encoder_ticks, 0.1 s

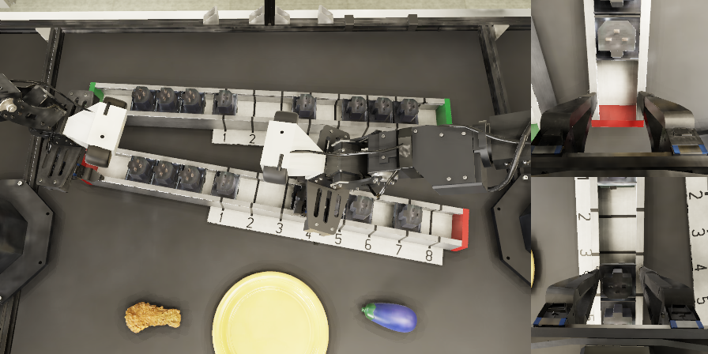R joints -7 10 26 -4 32 7, 61 -43 66, 8 39 -92, 98 -20 0, 45. L joints 39 -20 57 -11 45 58, 121 280 57, -2 -20 -98, -98 19 -2, 45. Camera -119 10 684, 32 0 -95, -1 -100 -1
1970,2166,2346,2004,2413,2130,45,2494,1825,2700,1923,2558,2712,45

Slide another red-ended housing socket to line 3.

1975,2141,2358,2000,2404,2133,21,2499,1831,2714,1929,2558,2712,44
